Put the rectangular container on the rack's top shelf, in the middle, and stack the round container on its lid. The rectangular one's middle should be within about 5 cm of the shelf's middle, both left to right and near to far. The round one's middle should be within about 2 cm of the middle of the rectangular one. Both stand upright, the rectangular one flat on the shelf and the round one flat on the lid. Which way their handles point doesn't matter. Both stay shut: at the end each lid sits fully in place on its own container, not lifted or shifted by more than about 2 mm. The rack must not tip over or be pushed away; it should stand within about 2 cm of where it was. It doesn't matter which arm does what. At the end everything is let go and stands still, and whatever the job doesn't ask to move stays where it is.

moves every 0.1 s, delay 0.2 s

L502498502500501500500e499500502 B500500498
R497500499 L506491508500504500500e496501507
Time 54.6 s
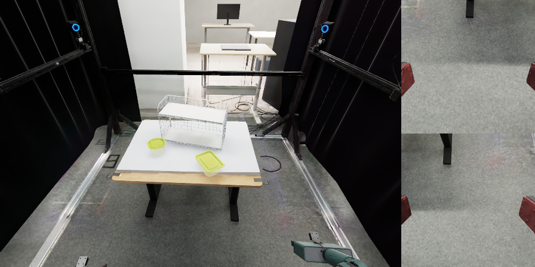C537 R602705337502581558600502494086e606642221 L397712320500580559600502498086e392642205 E500536

R497500499 L513482516499508501500e491502516
R498499500 L520474522499513502500e486502525
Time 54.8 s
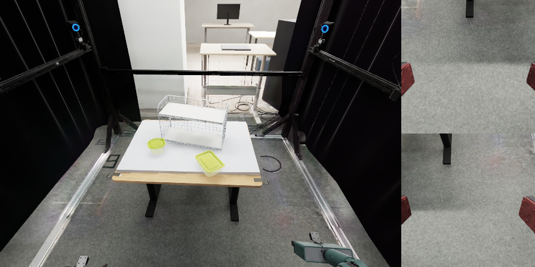C537 R602705337502581558600502494086e606642221 L398712321500581559600502496086e391642206 E500536

L527468523499518503500e482501531
L532463520497522504500e479499537
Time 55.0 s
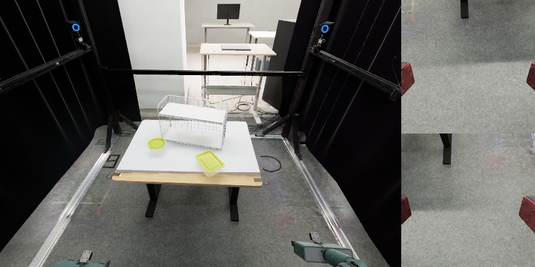C537 R602705337502581558600502494086e606642221 L402706326505582557599504485086e388642212 E500536

L534459515496527505500e477496542
L534456507496531506500e475492544
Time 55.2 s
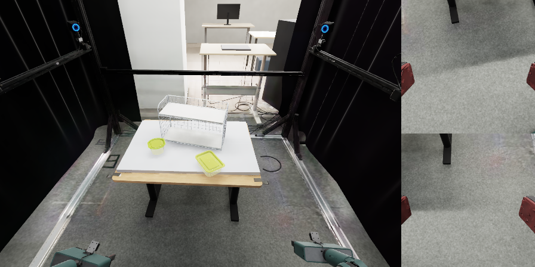C537 R602705337502581558600502494086e606642221 L409699330512584553594507468086e383642220 E500536

L533455497496534508500e474488546
L526458486495537511500e474483546
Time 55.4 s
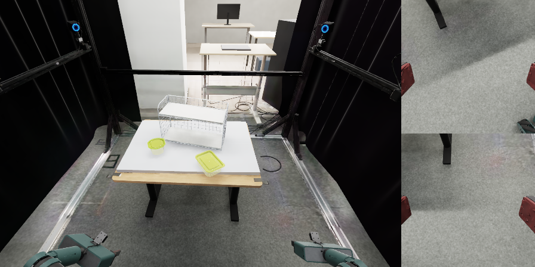C537 R602705337502581558600502494086e606642221 L417690331519587546583510446086e378640230 E500536

L517459478495539513500e474479545
L507462470494540514500e475476542
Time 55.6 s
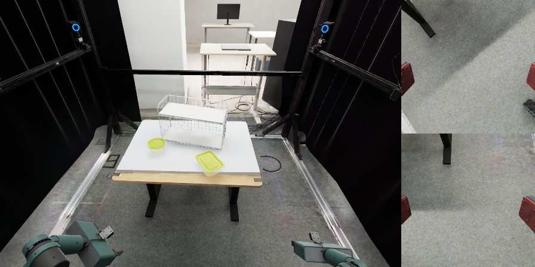C537 R602705337502581558600502494086e606642221 L422684329523589539569513429086e373638237 E500536

L496466466494539515500e477474538
L487468465494537515500e478473534
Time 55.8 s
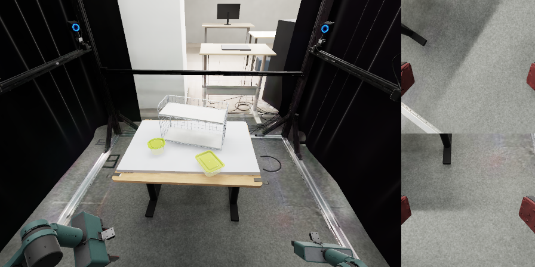C537 R602705337502581558600502494086e606642221 L424674321522595523535515408086e367632249 E500536

L481472467493533515500e482474528
L478475471494529513500e485476524
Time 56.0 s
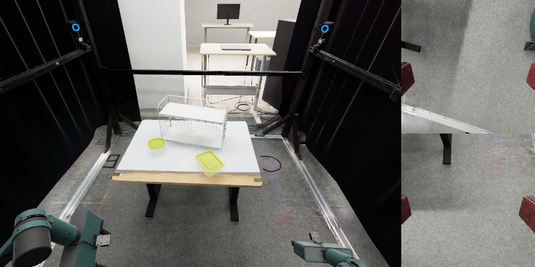C537 R602705337502581558600502494086e606642222 L422669315518597515513513402086e363627255 E500536

L478479477495524511500e487480517
L482484482496517508500e491485512
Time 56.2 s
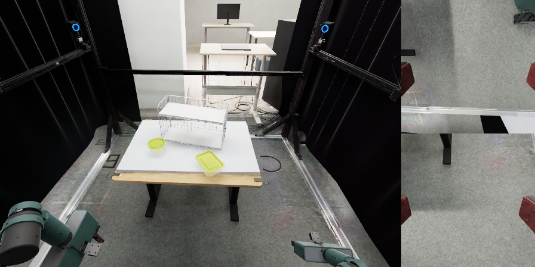C537 R602705337502581558600502494086e606642222 L417663308509599507488508401086e359622261 E500536

L491490491498509504500e496492506
L498496497499503501500e499498503
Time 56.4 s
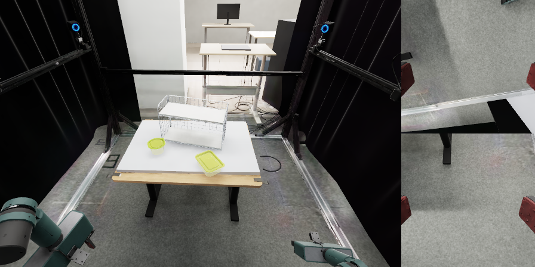C537 R602705337502581558600502494086e606642222 L411659302500600501469501405086e356617264 E500536

L503499500
L503499500
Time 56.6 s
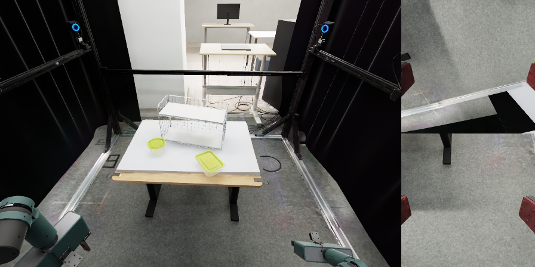C537 R602705337502581558600502494086e606642222 L410658302498600500466500406086e356616265 E500536

L503499499
L503499500
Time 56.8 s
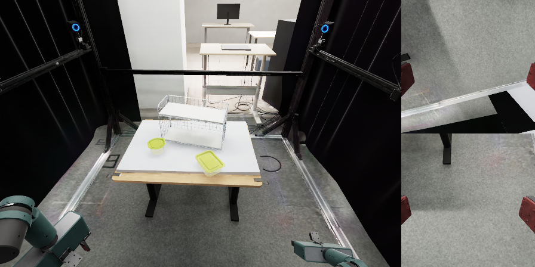C537 R602705337502581558600502494086e606642222 L410658302498600500466499406086e356616266 E500536

L503499500
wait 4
B505502494
B509504489
B514505485
B517507483
B517507482
